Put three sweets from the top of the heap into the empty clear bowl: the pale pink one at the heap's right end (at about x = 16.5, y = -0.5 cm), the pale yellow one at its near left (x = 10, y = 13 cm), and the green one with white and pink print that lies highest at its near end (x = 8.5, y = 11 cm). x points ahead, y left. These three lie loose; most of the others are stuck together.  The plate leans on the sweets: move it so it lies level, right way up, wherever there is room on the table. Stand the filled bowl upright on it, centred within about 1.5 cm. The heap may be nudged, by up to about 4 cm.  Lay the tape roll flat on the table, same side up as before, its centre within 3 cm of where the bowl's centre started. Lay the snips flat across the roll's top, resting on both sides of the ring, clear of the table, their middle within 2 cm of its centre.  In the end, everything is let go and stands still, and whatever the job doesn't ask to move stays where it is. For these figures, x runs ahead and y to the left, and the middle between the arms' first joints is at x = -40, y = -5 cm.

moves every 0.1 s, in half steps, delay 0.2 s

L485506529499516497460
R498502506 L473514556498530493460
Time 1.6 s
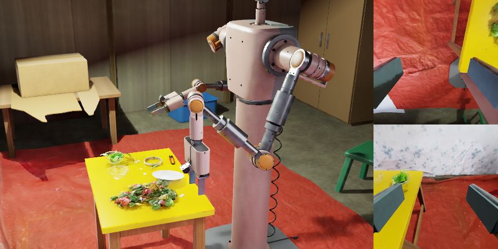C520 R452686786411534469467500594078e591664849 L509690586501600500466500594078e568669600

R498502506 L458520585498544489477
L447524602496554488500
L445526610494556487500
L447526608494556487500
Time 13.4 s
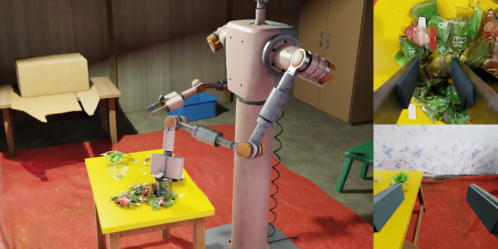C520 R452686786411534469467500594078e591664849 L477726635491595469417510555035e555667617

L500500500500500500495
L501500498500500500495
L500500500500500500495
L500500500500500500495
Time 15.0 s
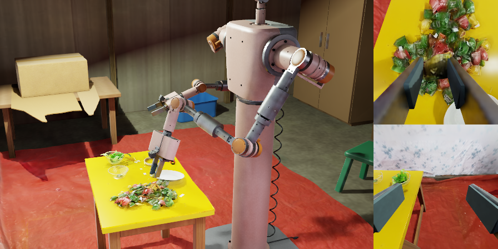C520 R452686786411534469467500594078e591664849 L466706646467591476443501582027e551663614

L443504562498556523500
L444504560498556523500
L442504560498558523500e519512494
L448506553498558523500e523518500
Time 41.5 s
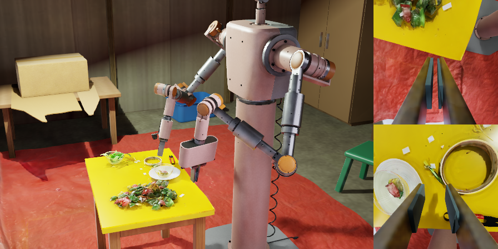C520 R467716717479594472484525596025e501675812 L507695612489598517584500555004e582662575

R446510555520448520500
R453508547517456517500
R463506537512466513500
R480504520506482507500
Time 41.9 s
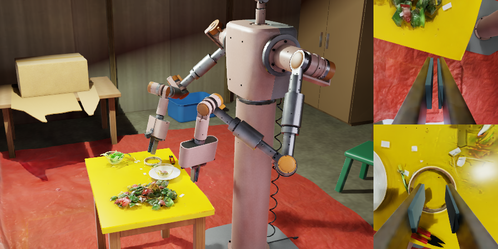C520 R456718728476594477445506583025e492669822 L507695612489598517584500555004e582662575

R493502508
hold
Re506506496
Re507506494
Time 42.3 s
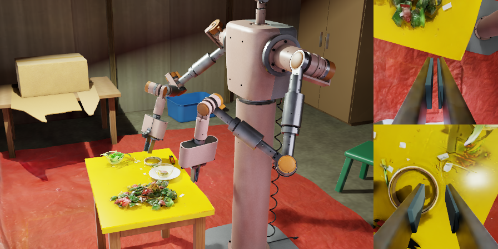C520 R453719731474594478435500576025e489667826 L507695612489598517584500555004e582662575

hold
hold
hold
R499518504
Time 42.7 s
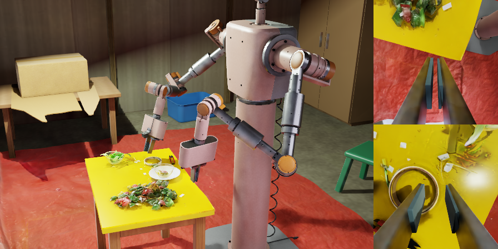C520 R453718731474594478435500576025e490667826 L507695612489598517584500555004e582662575

R497538508
R500540506
R500532504
R501524503
R502520501
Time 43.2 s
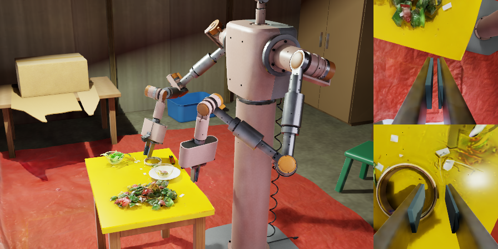C520 R452724732474594477435501576025e492668827 L507695612489598517584500555004e582662575

R500512500502502501495
R500506500502502501495
R501502498500500500492
R500500500500500500492
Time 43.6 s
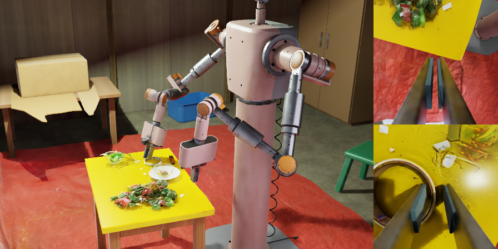C520 R452728732474594478436500577021e493669827 L507695612489598517584500555004e582662575

R500500500500500500494
R500500500500500500495
R500500500500500500495
R500500500500500500495
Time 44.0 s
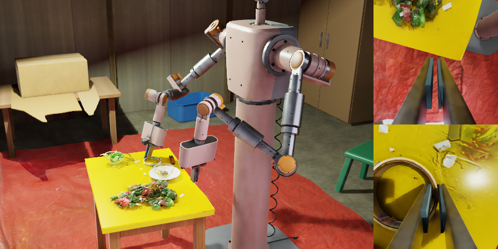C520 R452728732474594478436500577008e493669827 L507695612489598517584500555004e582662575

R500500500500500500495
R500500500500500500495
R500484500500500500495
R500468500500500500506
R494446481
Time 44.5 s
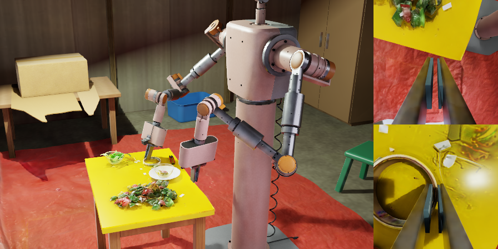C520 R452728732474594479436499577006e492669826 L507695612489598517584500555004e582662575

R487428461
R478450421
R469482393
R461496387
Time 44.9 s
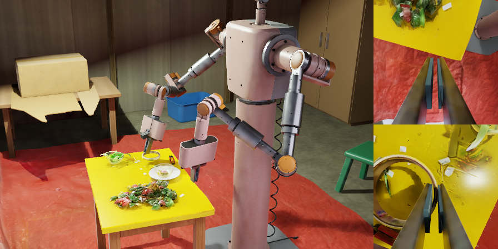C520 R451718727474594479436499577006e488667820 L507695612489598517584500555004e583662575

R455498390
R430502412e487474403
R407506434e486468416
R397512451
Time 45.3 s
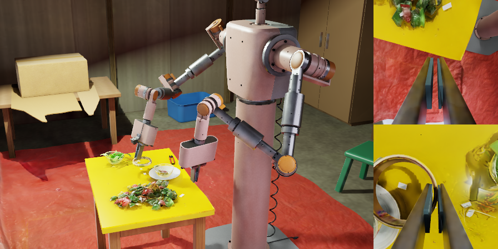C520 R441717705474594479435499576006e483662799 L507695612489598517584500555004e583662575

R394516459
R431536474
R466550488
R489544496
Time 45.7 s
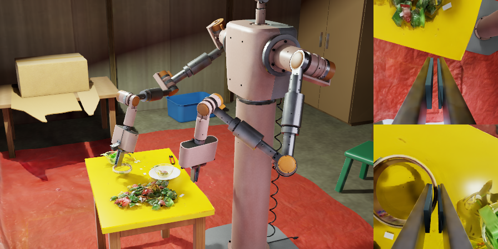C520 R420720695473594478435499576006e479654784 L507695612489598517584500555004e583662575

R498530499e516510487
R503516499500500500517e514510490
R503506499499500497517
R500502500500500500505
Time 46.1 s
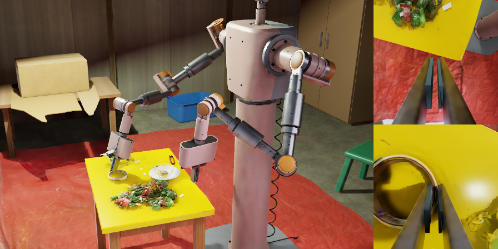C520 R417727694473594479436499577012e481654780 L507695612489598517584500555004e583662575

hold
hold
hold
hold
